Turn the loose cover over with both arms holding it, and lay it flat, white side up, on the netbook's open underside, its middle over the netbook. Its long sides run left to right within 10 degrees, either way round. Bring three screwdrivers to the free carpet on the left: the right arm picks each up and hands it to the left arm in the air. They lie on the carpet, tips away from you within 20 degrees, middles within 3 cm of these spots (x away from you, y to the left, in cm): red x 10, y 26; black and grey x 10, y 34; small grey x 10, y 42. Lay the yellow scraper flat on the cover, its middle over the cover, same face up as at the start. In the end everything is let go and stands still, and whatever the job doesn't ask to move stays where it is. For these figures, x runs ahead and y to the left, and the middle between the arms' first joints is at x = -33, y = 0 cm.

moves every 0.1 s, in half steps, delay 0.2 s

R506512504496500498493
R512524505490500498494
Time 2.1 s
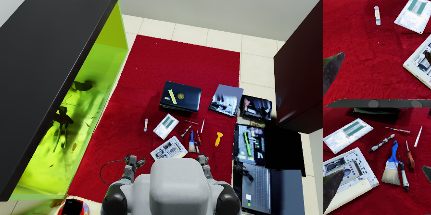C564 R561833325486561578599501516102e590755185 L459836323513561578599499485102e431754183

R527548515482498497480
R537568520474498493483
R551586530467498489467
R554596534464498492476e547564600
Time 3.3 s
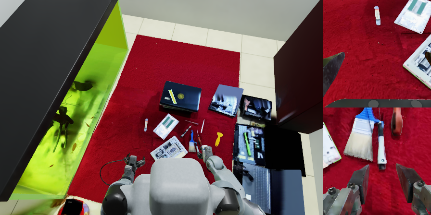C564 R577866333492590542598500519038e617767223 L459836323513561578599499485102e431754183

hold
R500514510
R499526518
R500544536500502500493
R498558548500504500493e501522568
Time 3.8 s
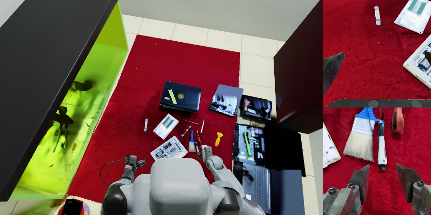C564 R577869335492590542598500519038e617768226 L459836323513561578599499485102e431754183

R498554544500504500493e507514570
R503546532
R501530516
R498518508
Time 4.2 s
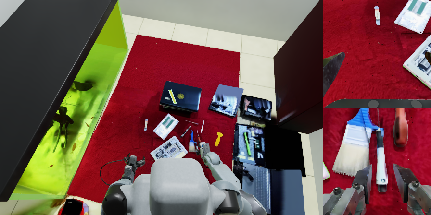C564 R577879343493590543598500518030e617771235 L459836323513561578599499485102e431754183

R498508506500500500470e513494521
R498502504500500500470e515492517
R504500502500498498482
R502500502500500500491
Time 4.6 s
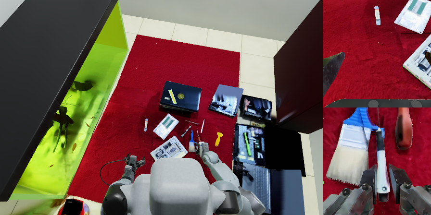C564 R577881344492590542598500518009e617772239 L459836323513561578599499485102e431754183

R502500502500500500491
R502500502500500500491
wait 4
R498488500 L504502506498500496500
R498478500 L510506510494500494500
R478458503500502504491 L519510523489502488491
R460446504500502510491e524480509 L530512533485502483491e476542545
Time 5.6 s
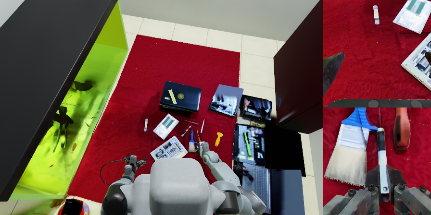C564 R577880344493590542598500518009e619770240 L460837324514563576599496485102e430756185

R426440509501504518491e523482517 L534516547483502481484e471556563
R408440510499502522491 L544520550479504477489
R380448509499502528491 L544520552479504477484
R374460512499506530491 L540520554479502477489e484560587
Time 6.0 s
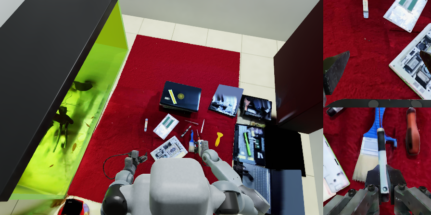C564 R565869344484590541598511514009e620769241 L468841330526571566596478485086e427765196

R368472512500508534491e475524521 L540522554477502475485e441542605
R370478512500508534491e479520531 L540524552477504477490
R374486510497504530491 L540526552479504479485
R368490508497506532491 L540528548477506479489e426504627
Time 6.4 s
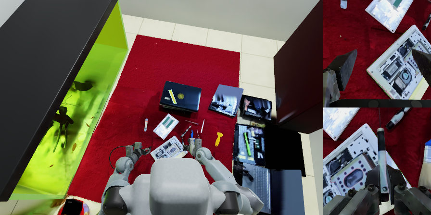C564 R539863347465584542594534509009e613775243 L478845340542574553590457490069e419774215

R368488510497508532491 L540530546477506479484e436496629
R372490506495506532491e453528522 L534530551479504481489
R386490507497506530491e463522526 L536532544479504481487
R402494506499504524491 L536534540483502485492e488498597
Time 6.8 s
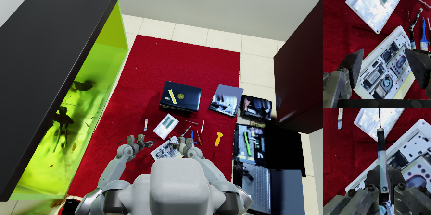C564 R512860349448574542583556503009e604781246 L487850349556573539580441496051e408775239

R428496501499502516491 L528538533490502492494
R454498500498502510491 L531540523492502496500
R480498503 L529536517
R490498500e507498512 L527530513e496492544
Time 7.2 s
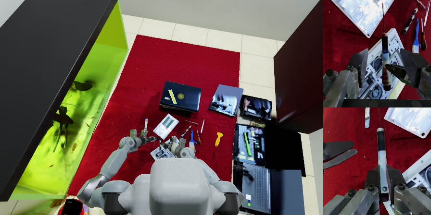C564 R498859350440568543575566501009e599784249 L495856356563571531575434500043e407776254

R496498500e513494513 L516522509e480482543
L506518504
L504508502
Le494494506
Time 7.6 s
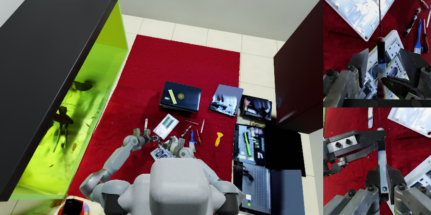C564 R497859350440567543575566501009e599784250 L499861358563571531575434501043e408776261

Le492494506
hold
hold
hold
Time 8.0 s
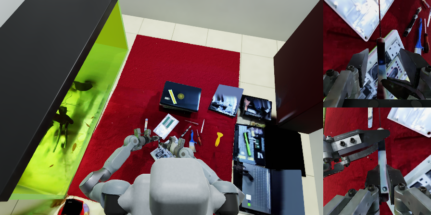C564 R497859350440567543575566501009e599784251 L499861358563571531575434501043e407775262

hold
L494504500502500500491
L490506500502500500491
L492508498500500500460e485486513
L498504496498500500464e487488513
L500502498500502500477
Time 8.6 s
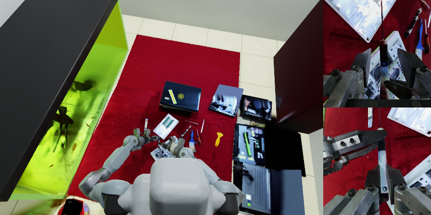C564 R497859349440567543575566501009e599784251 L498862359563571532575433501023e406775263

L500500500500500500491
L500502498500500500491
L500502498500500500491
R500500500500500500530
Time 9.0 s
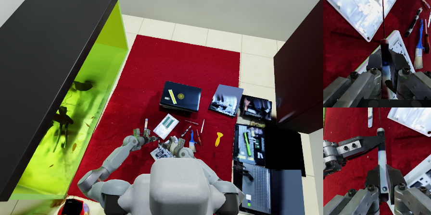C564 R497859349440567543575566501010e599784251 L498862358563571531574433500010e405773264

R500498500500500500530
R502498500500500500524 Le483482519
R504496498500500500507e514494507 Le479478525
R510492494e520490505 L488498501
R512488491 L480494501
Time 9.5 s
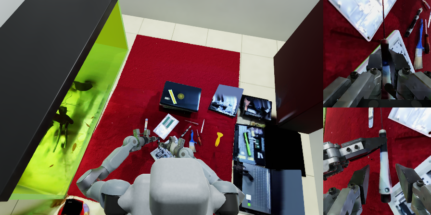C564 R497859349440567543574567500038e600783251 L498862358563571531575434501010e403772265

R522484491498504498500 L446498502500500506491
R536484492498508494500 L424500501500500510491e453452514
R548488506495514486500 L396504503501498520491e445442515
R557494515491520480500 L378508503499500528491
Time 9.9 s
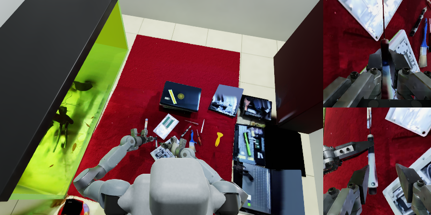C564 R502856348443569544576565498038e602782250 L488862358561573531577436500010e398767266

R559502529491528474500 L372510502499500530491
R560510537491532472500 L366514504502498534491
R556512540489530472500 L364516500500498534491
R562514545489532470500 L368514500500500534491e466452510
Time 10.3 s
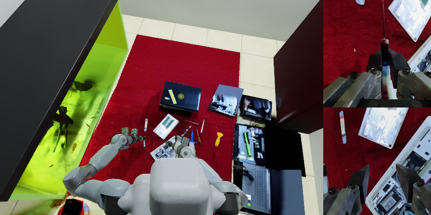C564 R515858353466582547585548478038e599784250 L461865359542585531590456500010e389757266

R564516545489532468500 L362514502500500536491e471452513
R564520543489532468500 L360516502500498536491
R566520543489532470500 L364522500499498532491
R566522541489532470500 L366528500499498530491
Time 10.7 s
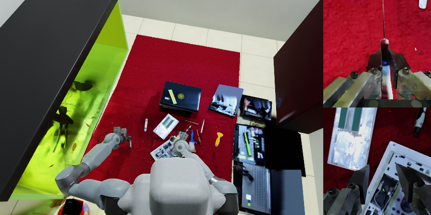C564 R529861361497590544586525455038e587788257 L433868359518593531598481500010e384751267

R560518539489530472500 L382538497499498526491
R552518534489526474500e463492572 L400546499499496518491
R537514524493518482500e485490559 L436546497500496508491
R525510515495510488500 L460542498e505500522
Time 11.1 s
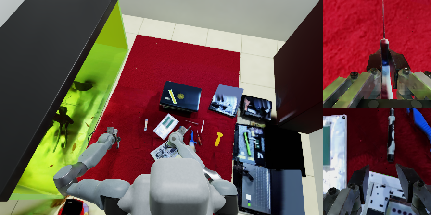C564 R541864369523591534576505436038e577789268 L409876359501595531600499499010e384749268

R510506504498504494500 L480528499e501494522
L488514501
Re513494511 L496502502
Re513494511
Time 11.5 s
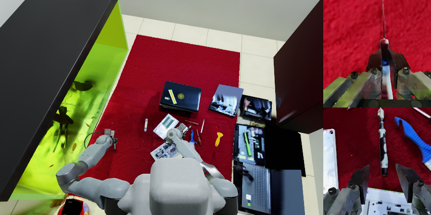C564 R544865371529590532574500432038e575788274 L405882359499595531600501500010e385750270

R506500500
R502502498
R500504498
L494498502
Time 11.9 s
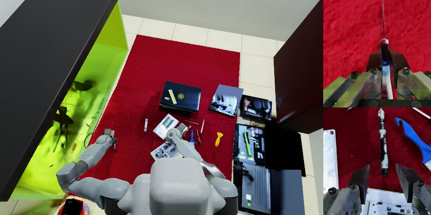C564 R544865371529590532574500433038e576787275 L405882359500595531600500500010e385750271

L496498502
hold
hold
hold
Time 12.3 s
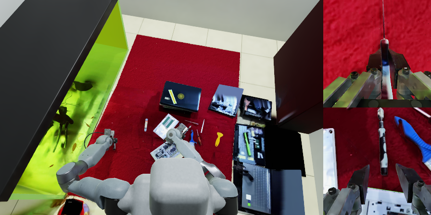C564 R544866371529590532574500432038e576787275 L405882359500595531600500501010e385749271

hold
R504512502 L500500500500500502530
R510526506 L500500500500500502530
R518550509 L502500500500500500524
R525566515 L502500500500500500508
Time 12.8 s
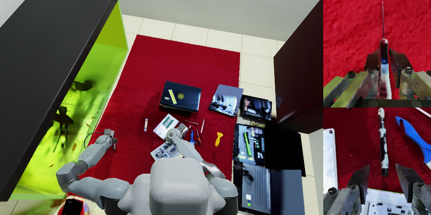C564 R544868372529590532574500433038e577787276 L404882359499595531600501501031e385749271

R523560511e505490524 L502486496e490482504
R516546509e507490526 L502474492e482470501
R512526509 L503444484
R510516504 L515422477
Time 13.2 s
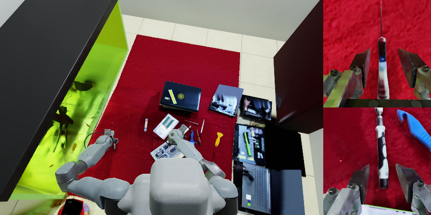C564 R548879374529590532574500432038e577786279 L404879358499595531600501501038e383746270

R502506502500498500462 L521430481
R498502502500498500462 L525448487
R498500500500500500474e511494514 L516476489
R498500500500500500489e511494512 L506492496
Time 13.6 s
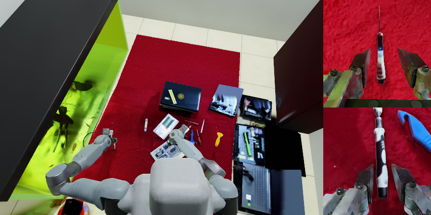C564 R549881375529590532574500433012e577785281 L407866355499595531600501501038e378738267

R500500500500498500489
R500500500498500500489
hold
hold
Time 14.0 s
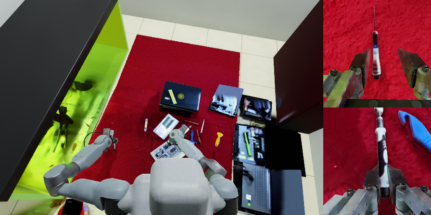C564 R550881375529590532574500433012e578785282 L408865355499595531600501501038e377737266

hold
hold
hold
R500488498 L514498499500500496500
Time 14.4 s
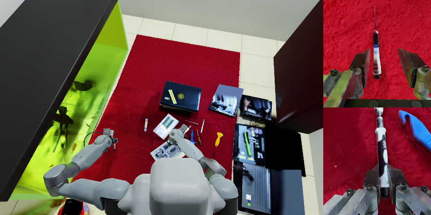C564 R549881375529590531574499433012e578784282 L408865354499595531600501501038e377737266

R498476498502498500490 L530496501500500492500
R478454493504490508490 L564492501499502484500
R459440484507484516490 L592490502501502476500
R429434471511474528490 L622486502501502470500
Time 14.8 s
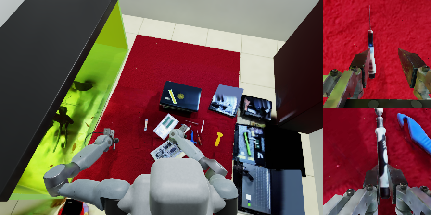C564 R548877374527591533576501435012e582784279 L413864354504595531600495501038e378738266

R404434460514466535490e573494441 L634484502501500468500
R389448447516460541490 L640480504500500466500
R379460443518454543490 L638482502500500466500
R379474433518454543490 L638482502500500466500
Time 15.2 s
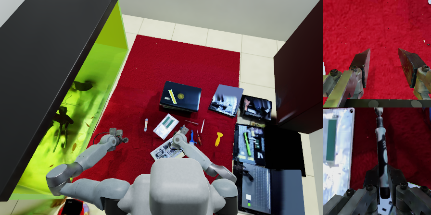C564 R530865367496590544585526454012e594783270 L439861354526592531596473501038e379741267

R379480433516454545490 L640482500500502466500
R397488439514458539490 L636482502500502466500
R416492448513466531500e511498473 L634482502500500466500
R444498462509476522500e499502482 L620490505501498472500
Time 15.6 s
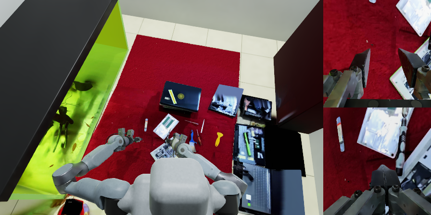C564 R505859355453575547581558488000e604780261 L468857354548582530586450500038e383748269

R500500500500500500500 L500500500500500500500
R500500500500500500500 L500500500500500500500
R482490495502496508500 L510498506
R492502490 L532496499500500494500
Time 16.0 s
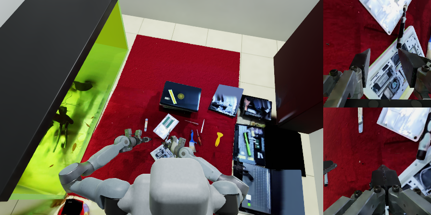C564 R499859352444569545577564497000e605780259 L477856355554578531582443501038e387753271

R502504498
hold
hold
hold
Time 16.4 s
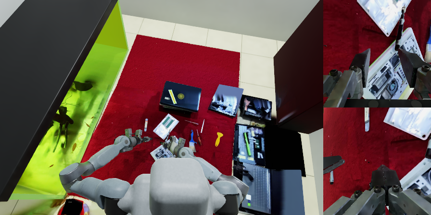C564 R498859351442569544576565498000e605780259 L481855355556577531581441501038e387753271

hold
R504502502498502494514
R508502504496504490506
R507496512493508480506
R513494519489512472500
R513490525486514467510
R521494531486516459509
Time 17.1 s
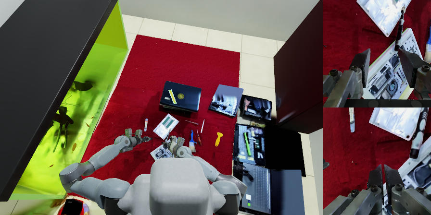C564 R503862351457580542585551489006e600782262 L481855355556577531580441501038e387753271

R519494531484516459514
R521498527482518459510
R523502525486516463512
R517502521488514466508
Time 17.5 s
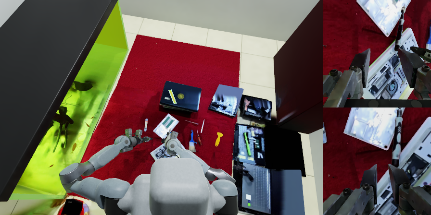C564 R509862356490593534594520473021e586786271 L481855355556577531580441501038e387753271

R517504515491510474507
R507502514493506486500
R506502508498504492500e497490530
Re507490522
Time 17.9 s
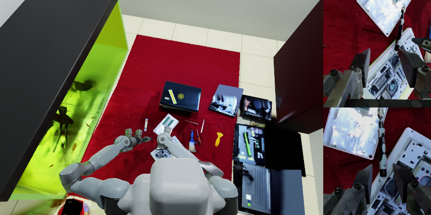C564 R512863359510596528594500465031e574786279 L481855355556577531580441501038e387753271

R502498504
R504500500
hold
hold
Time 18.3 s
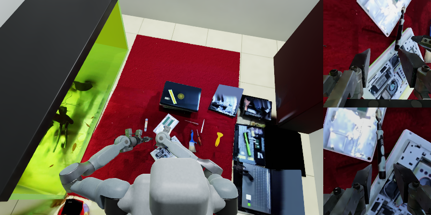C564 R511863360511595528593500465031e574785282 L481855355556577531580441501038e387753271

hold
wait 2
R500512506
R503524512
R507548518
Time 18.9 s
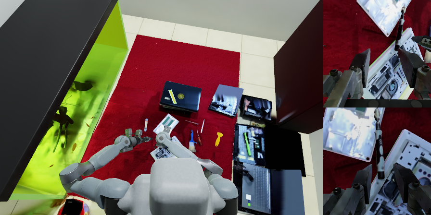C564 R512863360511595528593500464031e574785283 L481855355556577531580441501038e387753271

R507564522e497490526
R511558518e499488530
R513544517
R508528510
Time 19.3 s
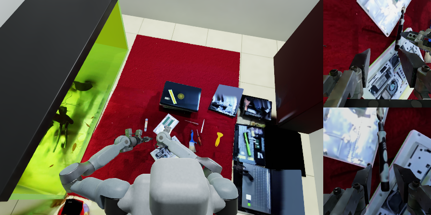C564 R513874364511595528593500464031e573784285 L481855355556577531580441501038e387753271

R502518504
R498508504500498500469
R498502502500498500469e505494512
R496500502500500500480e504494510
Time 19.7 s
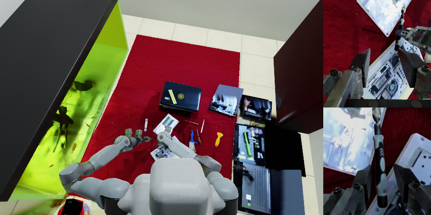C564 R514878365511595528593499464020e573783288 L481855355556577531580441501038e387753271

R500500504500500500487
R500500502500500500487
R498500500500500500487
hold
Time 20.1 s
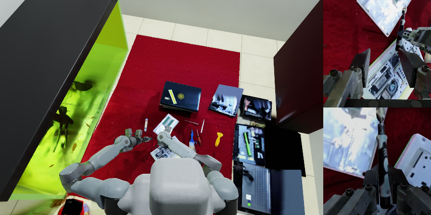C564 R514878365511596527594499465013e573782289 L481855355556577531580441501038e387753271

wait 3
R500492500 L502500500
R500486500 L504500502
R498470500500498502490 L510498502500502498500
R498458500500498504490 L514496501502502496500
R488446495507496514490e552490500 L516496501502500494500
R477440487509492522490e571490487 L518498501
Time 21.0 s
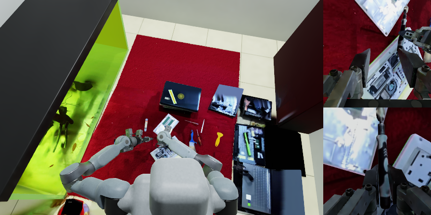C564 R514873365511596527594500465013e577782288 L483855355557576531580440500038e388754271

R469448475516482533490 L520498499500500494500
R452456462518478547490 L520496501500500494500e503498512
R458474448518476551490 L518498501500500496500e503498512
R452480448521476555490 L520496503502502496500
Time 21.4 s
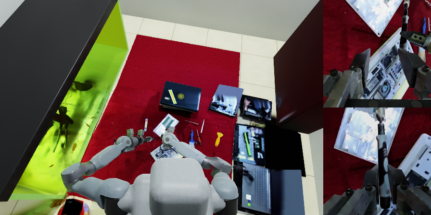C564 R507863361484592536594526476013e591780282 L487855355560573531577436501038e389755272

R462488450518480547490 L522500505502500494500
R470496453514482541490 L522508507
R476498467509486530490 L524518509
R495508480505492516490e509500474 L529526511
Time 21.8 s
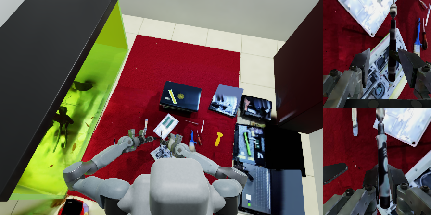C564 R497859352445572543579562497013e606777270 L491855355563571531575434500038e391757273

R500504492502498506490e501504482 L525528515
R504504496 L521526515
L513518513
R496496500 L508510510
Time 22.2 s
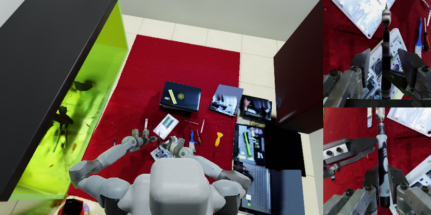C564 R497860350440568543575566500013e609777266 L497861357563571531575434500038e395761276

R496496500 L502504506
R498496500 L502500504
hold
L500498504
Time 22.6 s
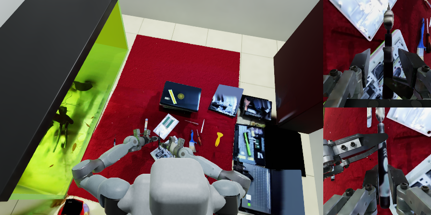C564 R496860350440568543575566500013e609777266 L498862358563572531575434501038e397762277

L500498504
hold
hold
hold
hold
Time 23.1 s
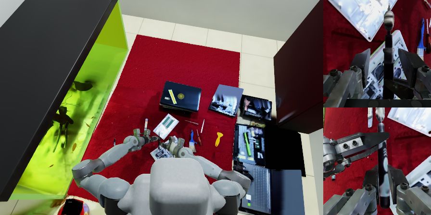C564 R496860350440568543575566500013e609777266 L498862358563571531575434500038e397762277

L504496500500502498494
L506494500500502498494
L504496500500500500463
L502498498500500500466
L502498498500500500478
L502498498500500500485
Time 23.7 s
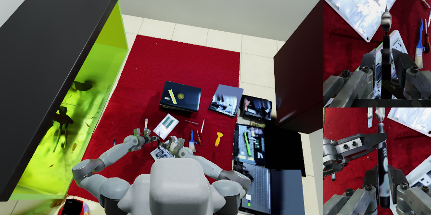C564 R496860350440568543575566500013e609777266 L498861359563571531575434500015e397762277

L502498498500500500485
L502498498498500500485
R500500500500500500526
R500500500500500500526
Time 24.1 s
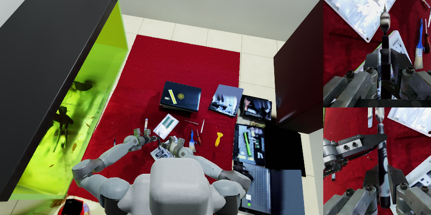C564 R496860350440568543575566500013e609777266 L498861359563571531575434500015e397762277

R502498498500500500521
R504496498500500500506
R510492494 L488500503
R514486489 L478498503
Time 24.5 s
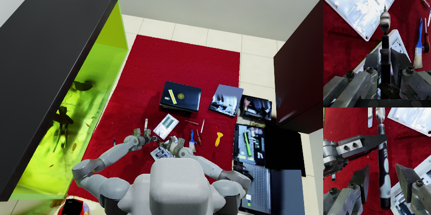C564 R497859350440568543575566500037e610776265 L499861358563571531575434500015e397762277

R537484486500498496500 L446500504500498506490
R557480487502498490500 L424504505501498512490
R588490494501498482500 L398510507501500524490
R600496495501494478500 L384512507501500532490
